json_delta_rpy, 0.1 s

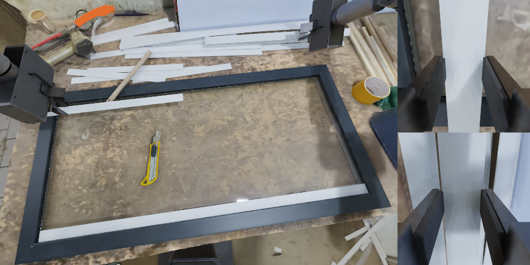R 810 -398 49, 56 5 -83, 83 7 56, 23. L 502 373 70, -1 0 -100, -99 -13 0, 23. Camera 267 -10 525, 33 -1 -94, -1 -100 1

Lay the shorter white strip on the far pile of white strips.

{"right": {"position": {"x": 2.3, "y": 0.0, "z": -5.2}, "grip": 0.21}, "left": {"position": {"x": 12.4, "y": -16.0, "z": 2.8}, "rotation": {"roll": 0.4, "pitch": -2.5, "yaw": -0.5}, "grip": 0.15}}
